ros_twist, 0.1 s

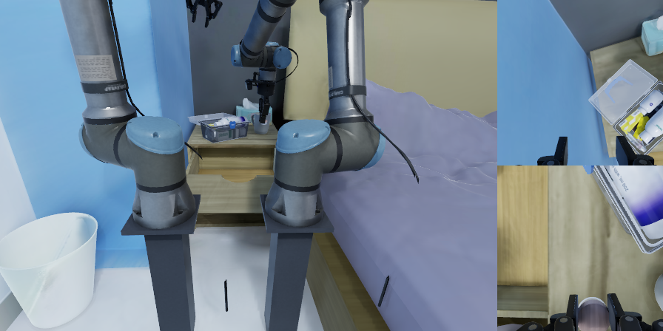R 592 -143 98, 0 7 -100, 100 6 0, 29. L 585 120 485, 47 23 -85, -12 -94 -32, 47. Camera -563 -1 375, 91 -7 -40, -6 -100 3

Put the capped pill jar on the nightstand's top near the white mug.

right_twist: {linear: {x: 0.007, y: 0.024, z: -0.188}, angular: {x: 0.00, y: 0.00, z: 0.00}}
right_gripper: {position: 0.000}
left_twist: {linear: {x: 0.000, y: 0.000, z: 0.000}, angular: {x: 0.00, y: 0.00, z: 0.00}}
left_gripper: {position: 0.047}
